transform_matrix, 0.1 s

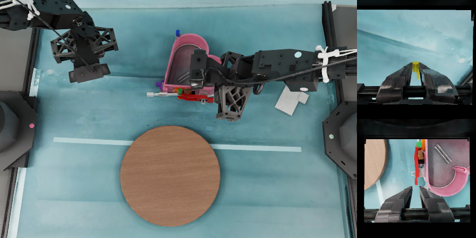R 88 -82 79, 6 28 -96, 100 -8 4, 14. L 193 243 39, -1 2 -100, -29 96 2, 12. Camera -184 37 815, 27 -3 -96, 2 -100 4
right matrix: 0.064 0.996 0.059 0.088 0.958 -0.077 0.276 -0.082 0.279 0.039 -0.959 0.079; gripper: 0.014
left matrix: -0.956 -0.292 -0.007 0.193 -0.293 0.956 0.019 0.243 0.001 0.021 -1.000 0.039; gripper: 0.012

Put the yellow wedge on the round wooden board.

right matrix: 0.063 0.996 0.059 0.088 0.958 -0.077 0.275 -0.082 0.278 0.039 -0.960 0.079; gripper: 0.013
left matrix: -0.972 -0.235 0.005 0.174 -0.235 0.972 0.004 0.224 -0.006 0.003 -1.000 0.052; gripper: 0.000
